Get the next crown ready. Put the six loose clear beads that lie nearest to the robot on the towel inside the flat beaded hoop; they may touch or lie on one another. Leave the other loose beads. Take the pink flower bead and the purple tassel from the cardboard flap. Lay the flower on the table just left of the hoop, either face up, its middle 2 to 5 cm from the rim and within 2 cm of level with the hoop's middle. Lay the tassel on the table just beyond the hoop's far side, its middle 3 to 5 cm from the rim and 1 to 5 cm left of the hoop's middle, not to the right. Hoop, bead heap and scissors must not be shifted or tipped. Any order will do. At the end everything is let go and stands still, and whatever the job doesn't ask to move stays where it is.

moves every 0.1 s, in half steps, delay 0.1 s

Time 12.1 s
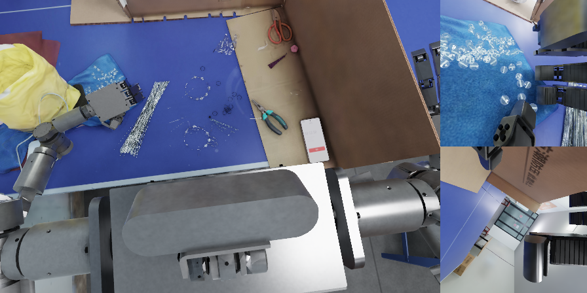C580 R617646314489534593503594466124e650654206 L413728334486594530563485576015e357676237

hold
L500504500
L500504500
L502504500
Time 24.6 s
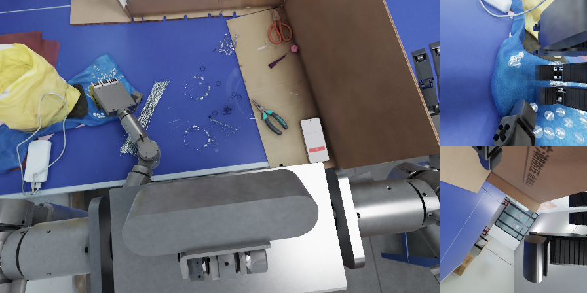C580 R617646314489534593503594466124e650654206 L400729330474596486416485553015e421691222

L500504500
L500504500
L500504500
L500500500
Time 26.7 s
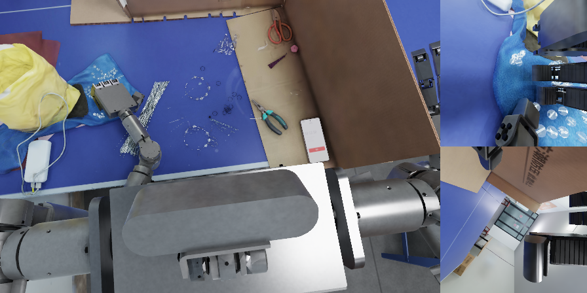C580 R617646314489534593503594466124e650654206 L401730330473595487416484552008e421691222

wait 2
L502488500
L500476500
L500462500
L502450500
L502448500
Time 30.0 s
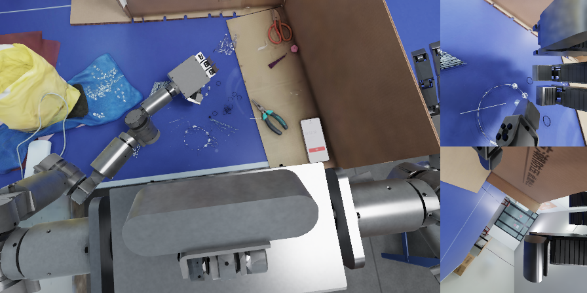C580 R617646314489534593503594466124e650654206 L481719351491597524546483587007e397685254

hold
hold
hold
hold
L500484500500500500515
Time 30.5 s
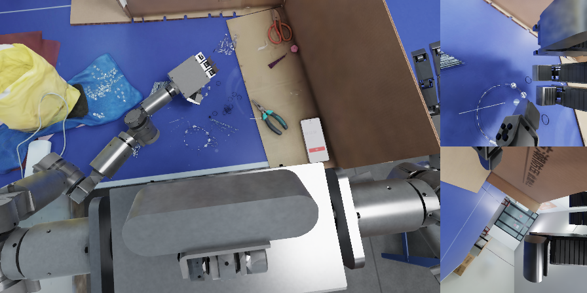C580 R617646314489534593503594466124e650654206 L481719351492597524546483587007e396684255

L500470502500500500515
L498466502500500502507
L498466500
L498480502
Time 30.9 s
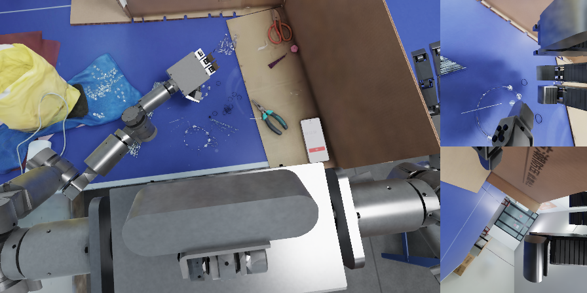C580 R617646314489534593503594466124e650654206 L481713351492597523546484587020e393683257

L500494502
hold
hold
L488508501e495504493
L454524499e476506483
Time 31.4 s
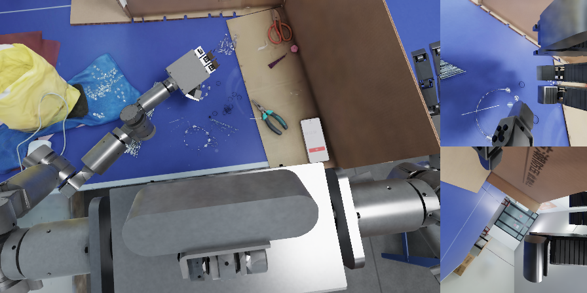C580 R617646314489534593503594466124e650654206 L481711351492597523547483587021e390682258

L412540494498500502500e447504472
L374550489e426500461
L347550482500502504500e413494451
L332540470499506506500e406486446
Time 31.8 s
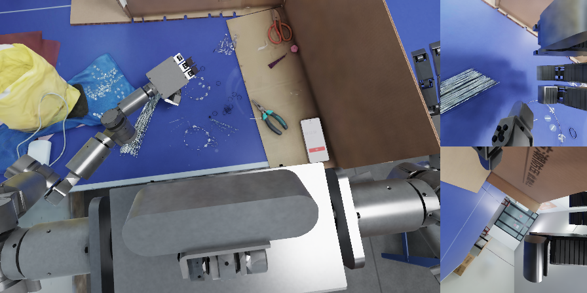C580 R617646314489534593503594466124e650654206 L459720349490597523547484587021e379682251

L329526461503508508500e404474444
L338508454505508509500e408466447
L359492453505510507500e419460452
L384486458505510509500e434460462
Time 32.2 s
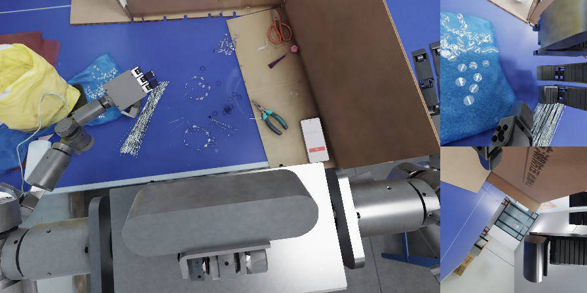C580 R617646314489534593503594466124e650654206 L420723340486595527554485583021e358676240

L417484466505508507500e451466472
L452488478503506504500e472478483
L483496490e491492495
hold
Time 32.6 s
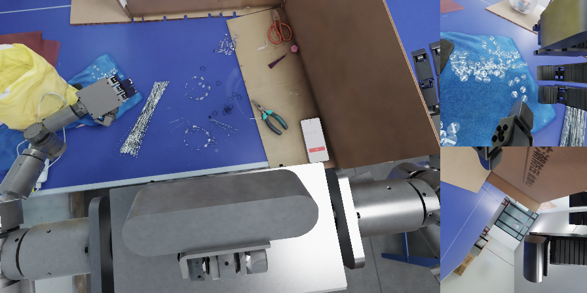C580 R617646314489534593503594466124e650654206 L409721335484594530558485580021e350671235

hold
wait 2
L499508508e507506509
L495528526e523516525
L498540534e536522537
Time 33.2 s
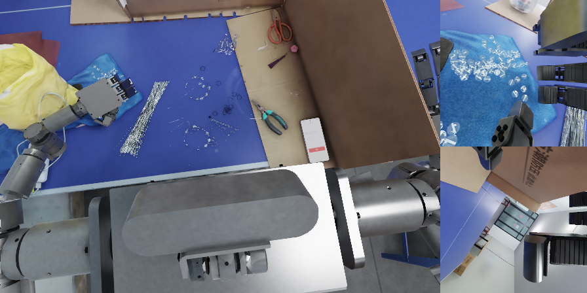C580 R617646314489534593503594466124e650654206 L408722336484594529558485580021e351671236

L503532527e529516530
L505510511e512506514
hold
hold
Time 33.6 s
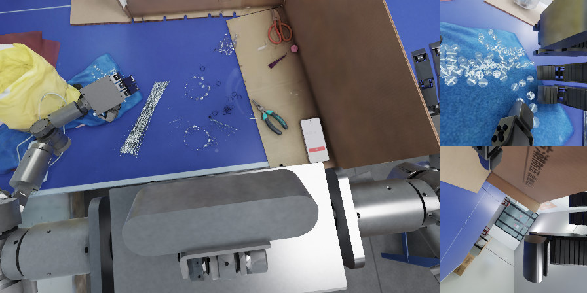C580 R617646314489534593503594466124e650654206 L408728341484594529558485580021e356674241

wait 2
L502500502
L504500502
L502500502500500500495
L500500500500500500495
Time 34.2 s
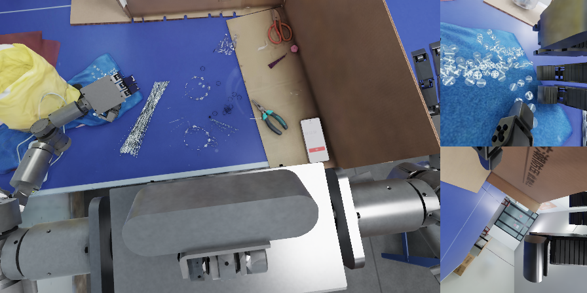C580 R617646314489534593503594466124e650654206 L408727341484594530558484580021e356674241

hold
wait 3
L500502500
L500504500
L500504500e512512497
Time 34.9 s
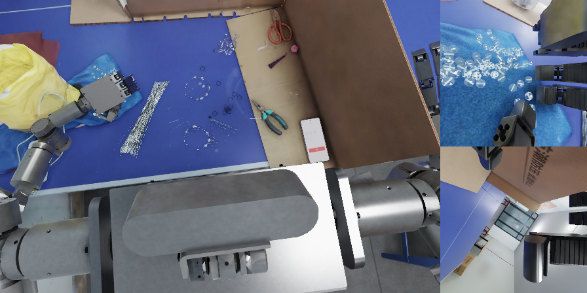C580 R617646314489534593503594466124e650654206 L408728341484594530558484580016e357674241

L502504500e514514498
L502506500
L500506500
L500500500
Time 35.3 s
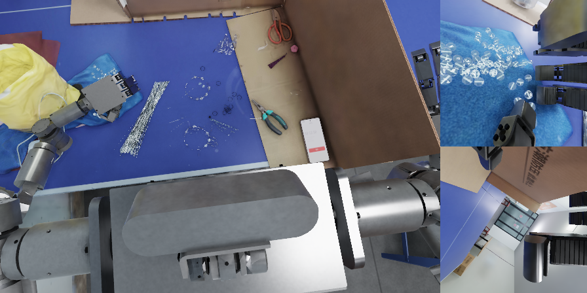C580 R617646314489534593503594466124e650654206 L409728341484594530558484580015e358676241

L500500500
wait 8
L500492500
L500486500
L500490500500500500506
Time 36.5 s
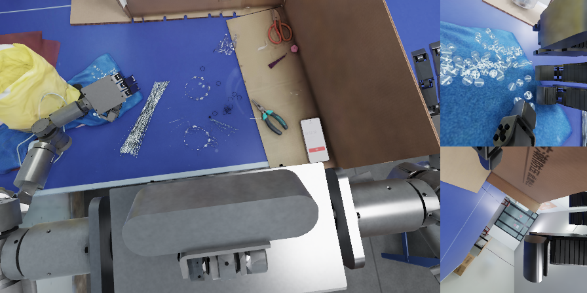C580 R617646314489534593503594466124e650654206 L409727341484594530558484580016e358676241

L500494500500500500506
hold
hold
hold
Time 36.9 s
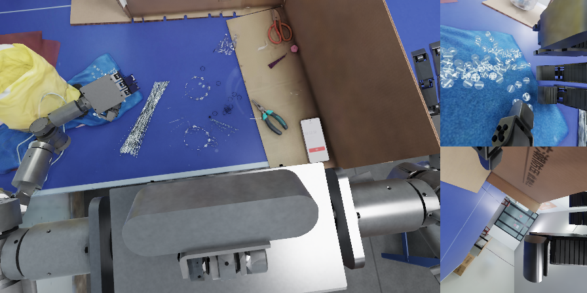C580 R617646314489534593503594466124e650654206 L408726341484594530558484580020e357675241

hold
L498498500
L496500500
L496500500
L496498500
L498500498500500500496
L498500500
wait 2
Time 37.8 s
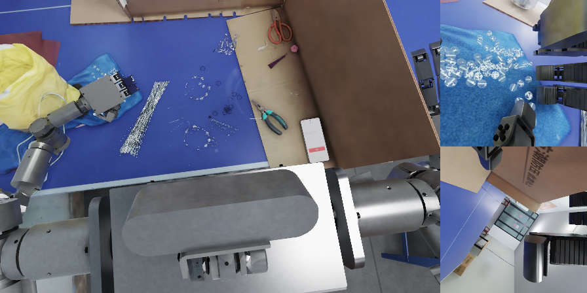C580 R617646314489534593503594466124e650654206 L408727340484594530558485580016e357675240

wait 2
L500502500
hold
L500504500
L500504500e510510497
L500504500e510510497
L500506500
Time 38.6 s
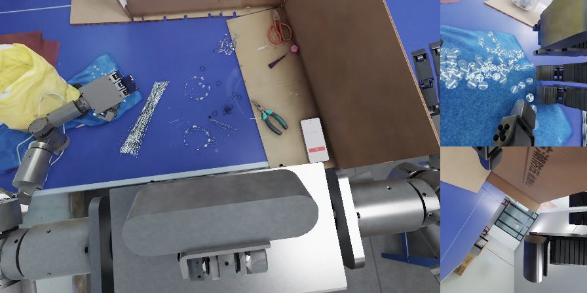C580 R617646314489534593503594466124e650654206 L407727341484594530558484580016e358676240

L502504500
L500504500
L500506500
L500506500
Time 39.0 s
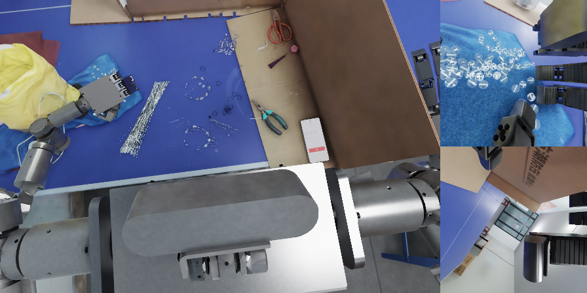C580 R617646314489534593503594466124e650654206 L407728341484594530558484580016e359677240

L500504500
L500504500
L500504500
L500504500
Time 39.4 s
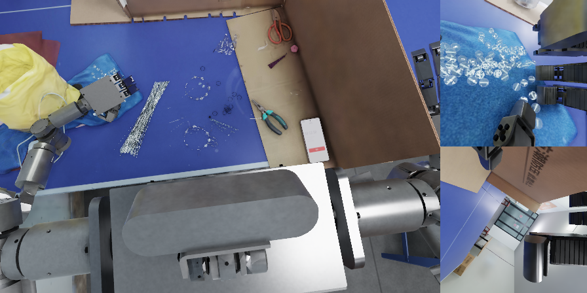C580 R617646314489534593503594466124e650654206 L407729341484594530558484580016e359677240

L500500500
hold
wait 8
L500494500
L500488500
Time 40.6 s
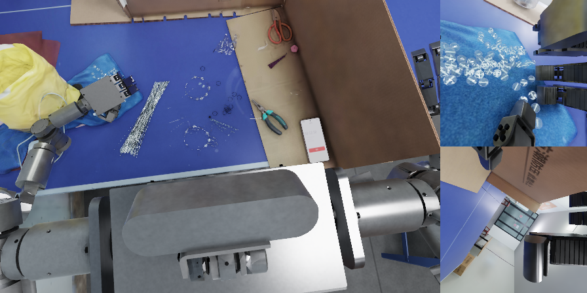C580 R617646314489534593503594466124e650654206 L407728341484594530558484580016e359677240

L500488500500500500506
L500492500500500500506
hold
hold
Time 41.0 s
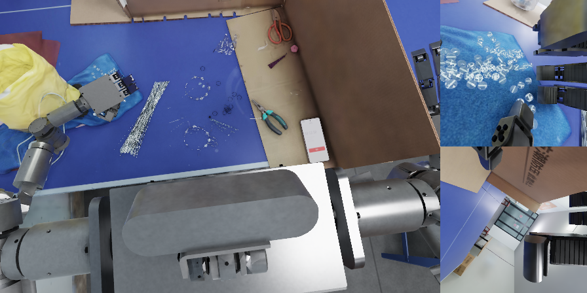C580 R617646314489534593503594466124e650654206 L408727341484594530558484580020e358676240

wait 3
L502500500
L502500500500500500495
L500500500500500500495
hold
hold
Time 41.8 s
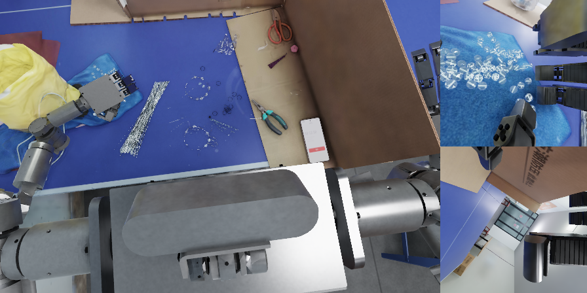C580 R617646314489534593503594466124e650654206 L408726341484594530558484580015e358676240

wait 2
L500502500
L500504500
L500502500
L500504500
L500504500
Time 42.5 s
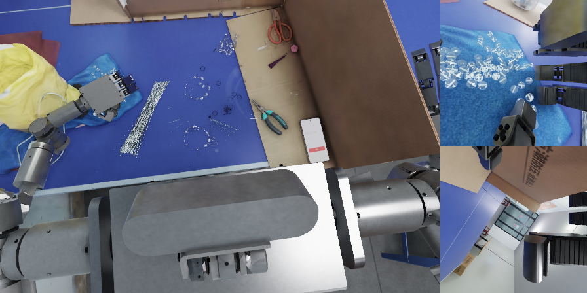C580 R617646314489534593503594466124e650654206 L407727341484594530558484580015e358676240

L500504500
L500506500
L500504500
L500504500
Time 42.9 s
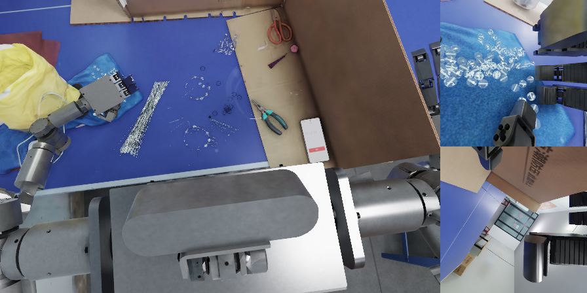C580 R617646314489534593503594466124e650654206 L407728341484594530558484580015e359677240

L500504500
L500504500
L500506500
L500506500
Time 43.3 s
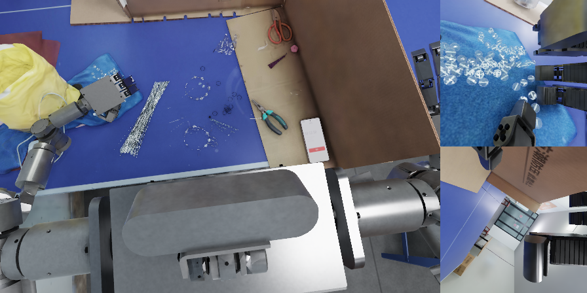C580 R617646314489534593503594466124e650654206 L407729341484594530558484580015e359677240

L500500500
L500500500
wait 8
L500496500
L500492500
L502494500
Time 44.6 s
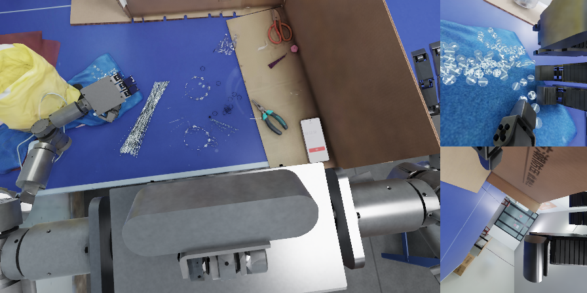C580 R617646314489534593503594466124e650654206 L408729341484594530558484580015e359677241

L502498498
L500502498
L500504500
L500504500
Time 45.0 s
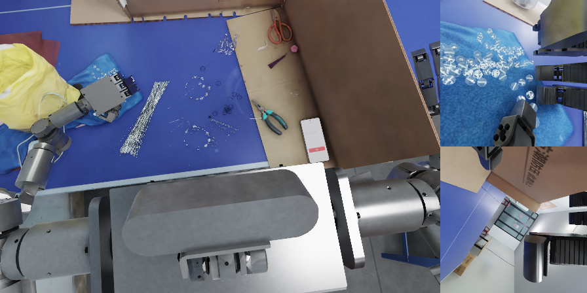C580 R617646314489534593503594466124e650654206 L408728341484594530558484580015e359677240

L500504500
hold
hold
hold
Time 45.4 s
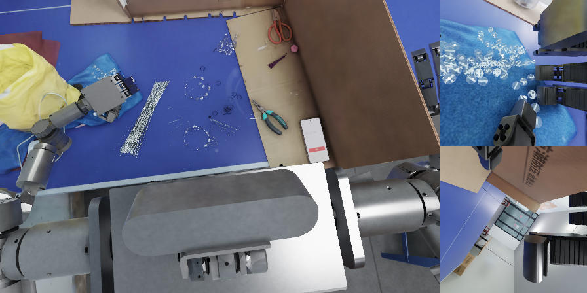C580 R617646314489534593503594466124e650654206 L408729341484594530558484580015e359677240

hold
L500496500
L500494500
L500496500
L502498498
L502502498
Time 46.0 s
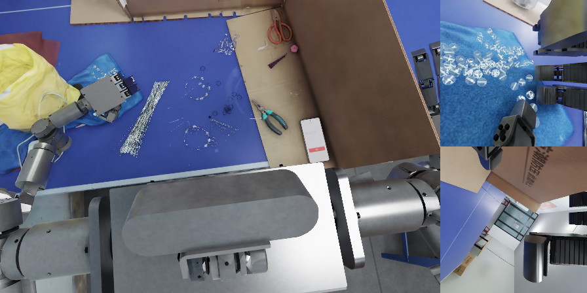C580 R617646314489534593503594466124e650654206 L408728341484594530558484580015e359677240

L500504500
L500504500
hold
hold
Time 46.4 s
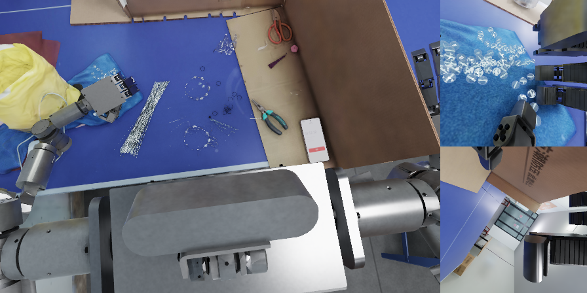C580 R617646314489534593503594466124e650654206 L408729340484594530558484580015e359677240

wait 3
L498506498
L497510496
L498504498500500500492
L498502498500500500493
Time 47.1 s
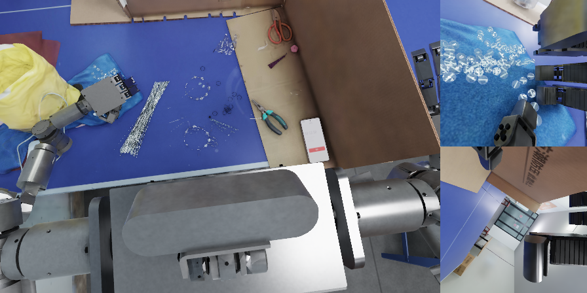C580 R617646314489534593503594466124e650654206 L408729340485594531558484580011e360677240

hold
hold
hold
hold
